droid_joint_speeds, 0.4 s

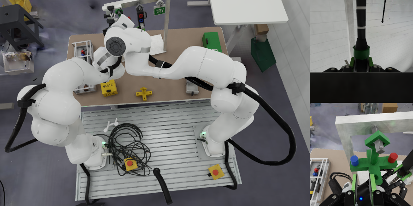R joints 26 12 36 -84 -57 120 75, 509 138 409, 81 10 -58, 10 -99 -3, 25. L joints -72 0 47 -130 -146 121 -26, 581 19 309, 56 -80 21, 82 58 0, 26. Camera -182 3 1127, 34 -2 -94, -9 -100 -1

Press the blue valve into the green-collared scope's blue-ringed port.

[0.16, 0.17, -0.02, 0.19, -0.27, -0.19, 0.13, 0.72, 0.00, 0.00, 0.00, 0.00, 0.00, 0.00, 0.00, 1.00]
